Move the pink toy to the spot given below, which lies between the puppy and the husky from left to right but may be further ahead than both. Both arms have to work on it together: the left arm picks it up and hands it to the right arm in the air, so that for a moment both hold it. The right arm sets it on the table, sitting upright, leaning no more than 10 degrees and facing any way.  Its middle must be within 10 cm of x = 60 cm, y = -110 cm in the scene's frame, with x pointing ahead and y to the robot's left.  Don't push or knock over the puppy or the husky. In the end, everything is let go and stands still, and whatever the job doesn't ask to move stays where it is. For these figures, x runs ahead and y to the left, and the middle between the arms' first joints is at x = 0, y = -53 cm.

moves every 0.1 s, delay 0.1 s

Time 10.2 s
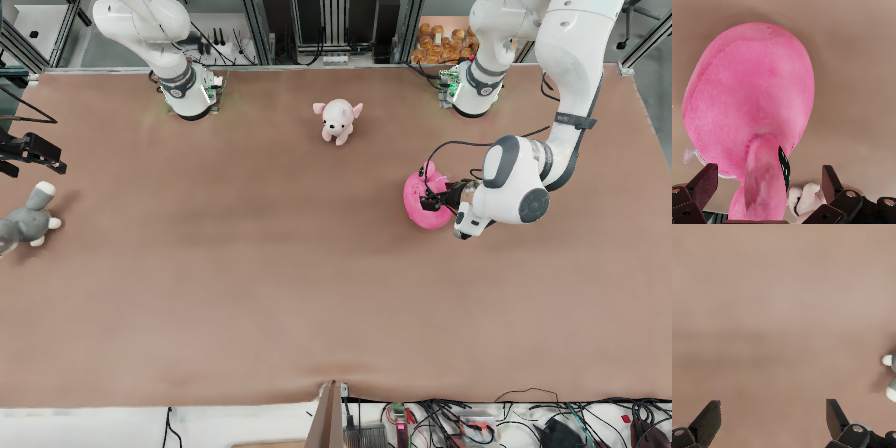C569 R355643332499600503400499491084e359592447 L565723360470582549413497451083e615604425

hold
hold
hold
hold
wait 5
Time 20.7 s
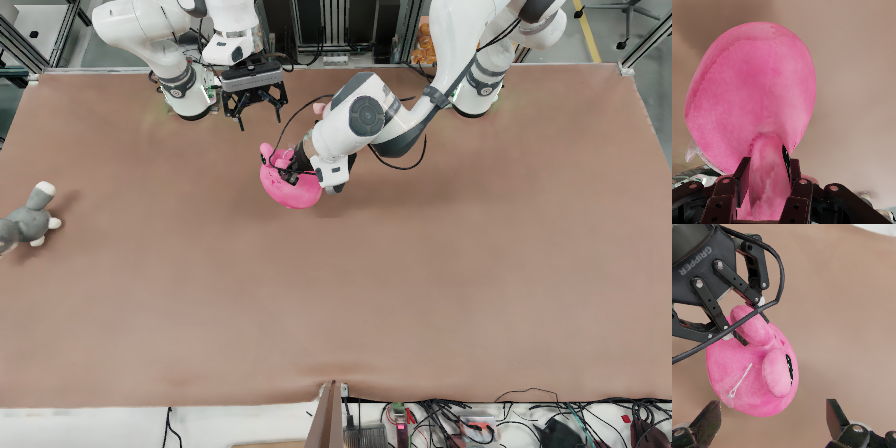C569 R449675380503592461407489465084e366593491 L462693362446582518464497407032e586612427

R503533486
R504532487
R506531486500500499500
R508527486
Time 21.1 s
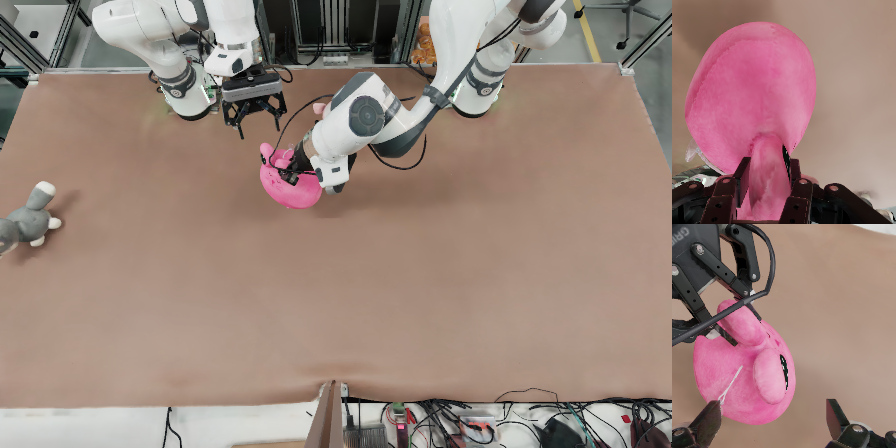C569 R448682378503591459407488466084e367592489 L462693362446582518464497407032e586612427

R509523487
R509521489
R509518490
R509516491
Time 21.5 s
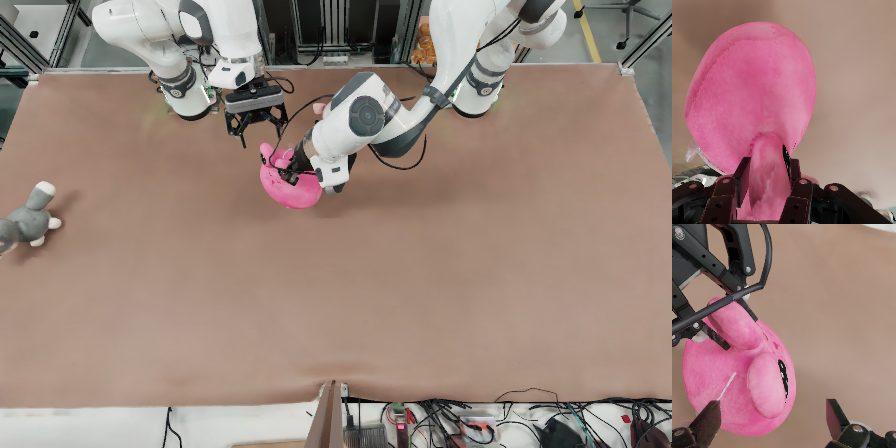C569 R448688375503591459407488467084e369592486 L462693362446582518464497407032e586612427

R508515492
R508514492
R508514492
R508514492
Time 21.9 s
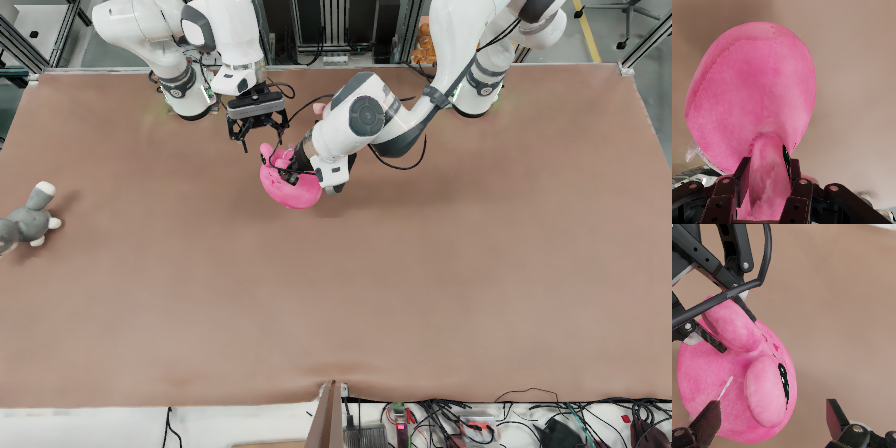C569 R448691374503591459407488467084e370591483 L462693362446582518464497407032e586612427

R508512493
R508509495
R508507496
R507505496
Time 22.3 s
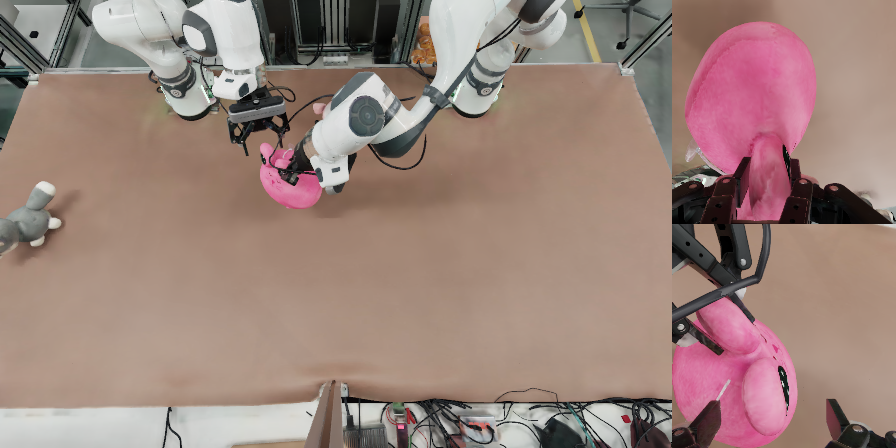C569 R448693373503591459407488467084e371591481 L462693362446582518464497407032e586612427

R507505496
R507505496
R507505496
R507505496
R507505496
R506504497
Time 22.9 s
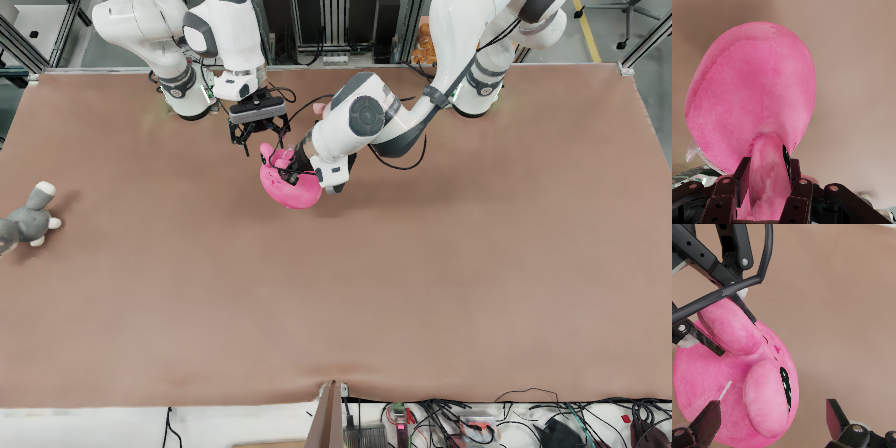C569 R449693373503591459407488466084e371591481 L462693362446582518464497407032e586612427

R505501497
R504499498
R504497498
R504497498
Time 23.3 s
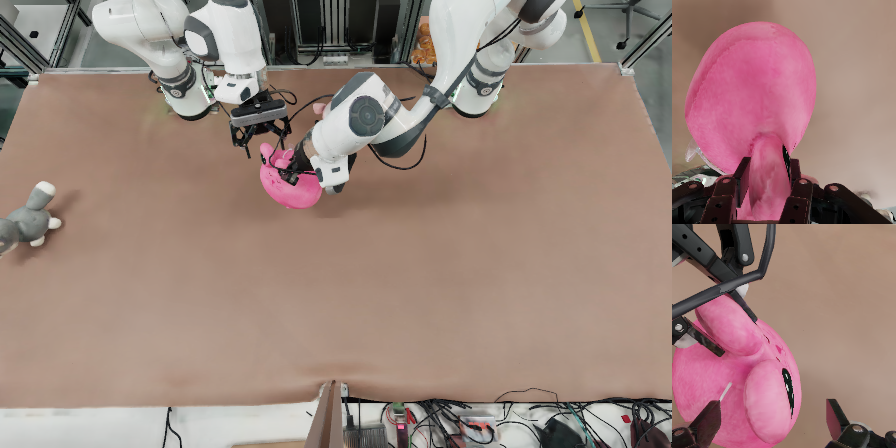C569 R449695372504591459407489466084e371591479 L462693362446582518464497407032e586612427

R504497498
R504497498
R504497498
R503498498
R502499499
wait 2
